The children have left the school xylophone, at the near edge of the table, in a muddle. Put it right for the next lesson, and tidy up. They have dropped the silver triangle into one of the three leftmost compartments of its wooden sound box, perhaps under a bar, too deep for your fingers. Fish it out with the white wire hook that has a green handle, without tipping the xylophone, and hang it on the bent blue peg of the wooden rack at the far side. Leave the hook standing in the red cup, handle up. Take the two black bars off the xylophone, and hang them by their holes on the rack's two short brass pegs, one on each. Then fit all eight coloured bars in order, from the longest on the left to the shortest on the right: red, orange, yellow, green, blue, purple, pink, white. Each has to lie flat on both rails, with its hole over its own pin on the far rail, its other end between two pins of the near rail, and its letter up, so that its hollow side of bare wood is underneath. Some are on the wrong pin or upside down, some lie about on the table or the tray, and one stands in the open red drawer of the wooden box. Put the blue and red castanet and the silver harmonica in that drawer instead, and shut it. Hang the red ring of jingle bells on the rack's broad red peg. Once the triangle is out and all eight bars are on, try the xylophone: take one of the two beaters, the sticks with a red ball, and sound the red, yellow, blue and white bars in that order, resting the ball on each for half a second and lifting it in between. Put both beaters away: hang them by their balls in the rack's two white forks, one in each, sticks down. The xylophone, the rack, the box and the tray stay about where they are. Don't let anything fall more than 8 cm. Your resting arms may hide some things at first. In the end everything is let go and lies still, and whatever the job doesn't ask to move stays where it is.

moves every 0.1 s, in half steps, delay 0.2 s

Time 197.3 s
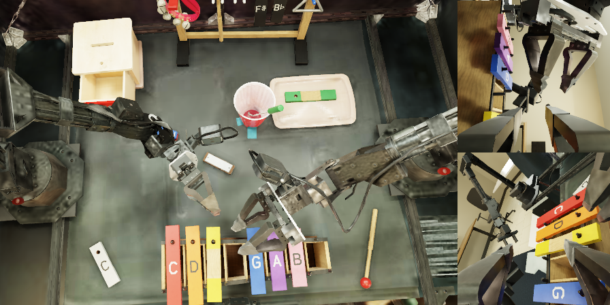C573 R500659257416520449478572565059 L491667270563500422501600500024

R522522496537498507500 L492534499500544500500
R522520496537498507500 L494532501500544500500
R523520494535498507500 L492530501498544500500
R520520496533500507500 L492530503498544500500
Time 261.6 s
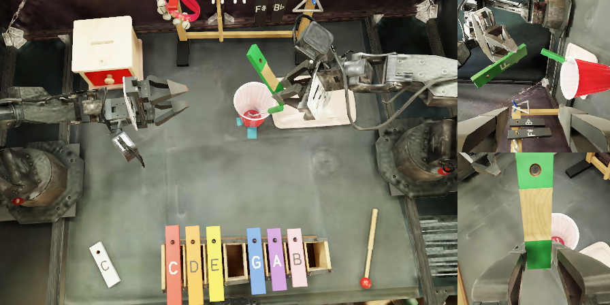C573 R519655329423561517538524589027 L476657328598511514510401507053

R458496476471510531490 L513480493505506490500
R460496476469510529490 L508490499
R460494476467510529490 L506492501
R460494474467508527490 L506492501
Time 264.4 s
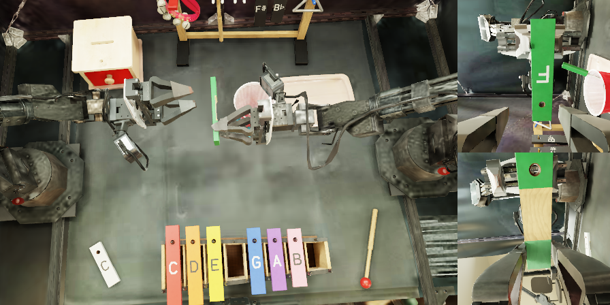C573 R488655309400502493502600499027 L479652325600500507500400500053

R494486497
R498492498
R498496498
hold
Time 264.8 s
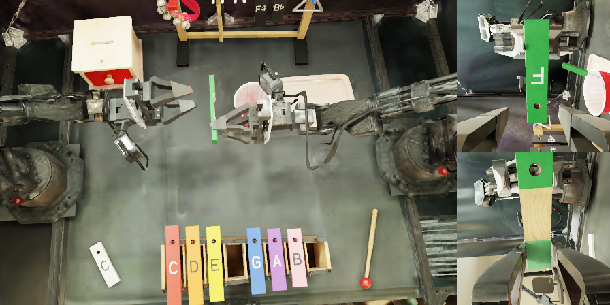C573 R487653309400499493500600499027 L479652325600500507500400500053

hold
hold
hold
hold
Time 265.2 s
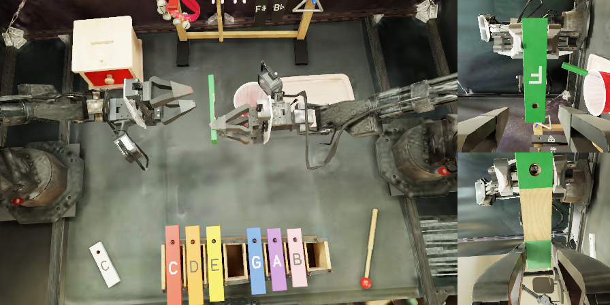C573 R487652309400499493499600499027 L480652325600500507500400500053

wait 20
L514500501500498500500
L528498503
L526500502
L524498504
L522500504
L520498502500498500500
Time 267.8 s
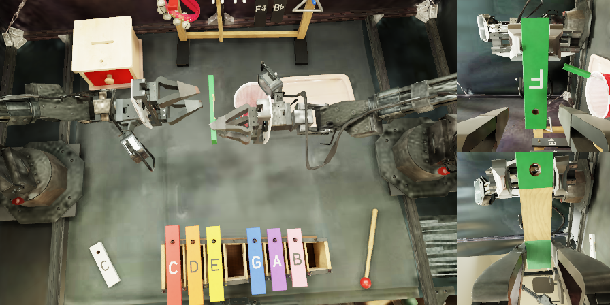C573 R487653309400499493499600499027 L483652325600500508500400499053

L514500501
L514500503
L516498503
L518498504
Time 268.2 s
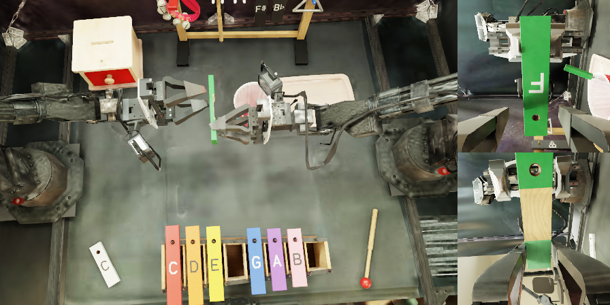C573 R487653309400499493499600499027 L486652325600501508501400500053

L516500501
L510500501
L506500503
L504498502
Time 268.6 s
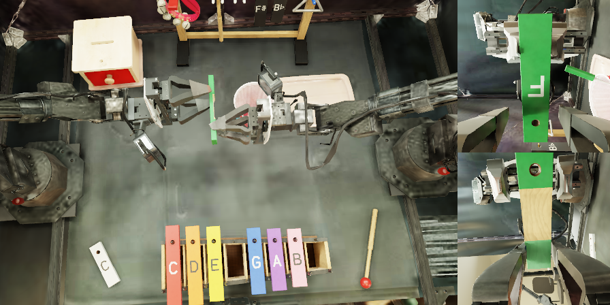C573 R487653309400499493499600499027 L488652325600501509501400500053

hold
hold
hold
L502500500500498500460
L500500500500500500460
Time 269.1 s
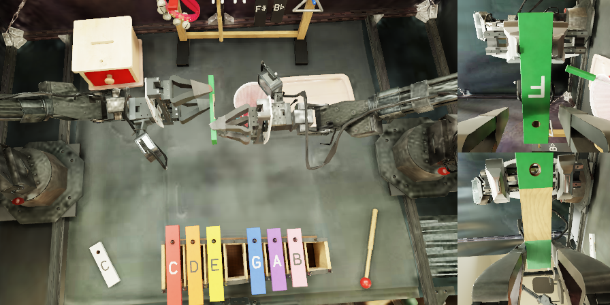C573 R487653309400499493499600499027 L489652326600501509501400500053

L500500498500500500460
L500498500500500498473
L500498500500500498473
L500498500500500498473
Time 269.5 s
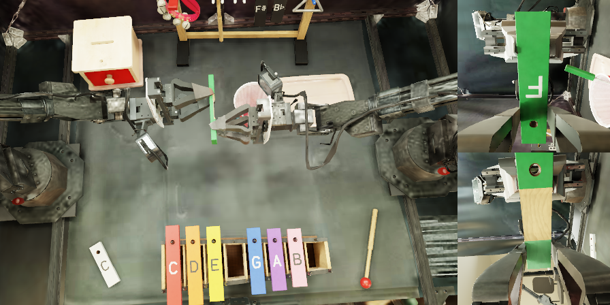C573 R487652309400499493499600499027 L489652326600501509501400500028

hold
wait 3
R500502502500500500520
R500502502500500500520
R500502500500500498517
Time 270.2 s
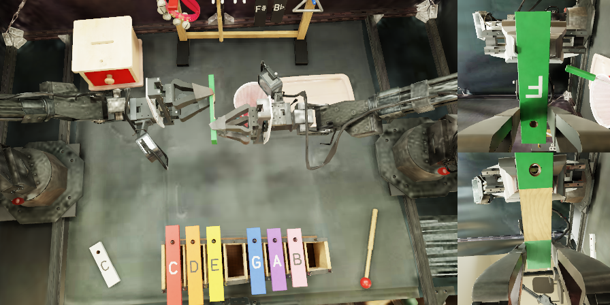C573 R487652309400499493499600499028 L489652326600500509500400499028

hold
R502496500
R502494500
R502494500
